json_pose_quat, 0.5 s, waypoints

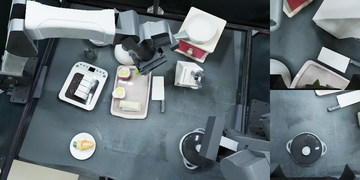R -104 -286 175, 5 27 -96, 99 -14 1, 39. L 118 -3 91, 8 -34 -94, -81 -56 14, 40. Camera -114 -29 712, 23 6 -97, 20 -98 -1
{"right": {"position": [-0.104, -0.286, 0.175], "rotation": [0.085, -0.748, -0.649, -0.108], "gripper": 0.039}, "left": {"position": [0.118, -0.003, 0.091], "rotation": [0.134, 0.877, -0.447, 0.112], "gripper": 0.040}}

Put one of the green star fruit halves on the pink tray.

{"right": {"gripper": 0.040}, "left": {"position": [0.101, 0.002, 0.086], "rotation": [0.144, 0.852, -0.492, 0.108], "gripper": 0.037}}
